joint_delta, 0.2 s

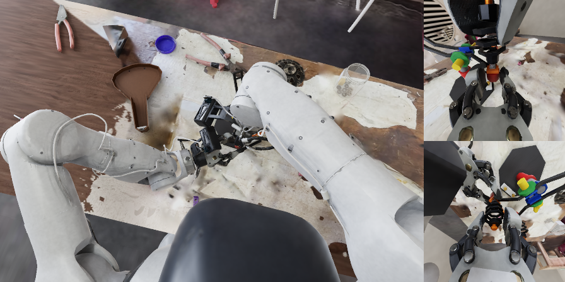R joints 63 -95 -49 -78 56 -30 68, 409 -3 211, 3 3 -100, 98 -21 3, 40. L joints 151 59 -118 -119 -10 18 55, 412 -1 137, 55 -84 -2, -84 -54 -5, 27. Camera 159 27 868, 31 7 -95, 22 -98 0

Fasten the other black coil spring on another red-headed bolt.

R496498497495494504490460 L500500500500500500500473
